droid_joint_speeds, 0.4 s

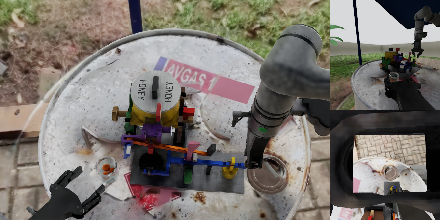R joints 79 76 -128 -78 -90 -96 -29, 347 -125 105, 0 -1 -100, -100 5 0, 18. L joints 31 -105 96 86 49 57 293, 300 201 58, 79 -59 -17, -60 -80 1, 57. Camera 12 29 846, 51 2 -86, 4 -100 0

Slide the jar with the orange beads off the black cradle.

[0.05, -0.04, 0.03, 0.02, 0.05, -0.06, 0.00, 0.70, 0.06, 0.03, -0.03, 0.00, -0.03, 0.08, 0.03, 0.11]
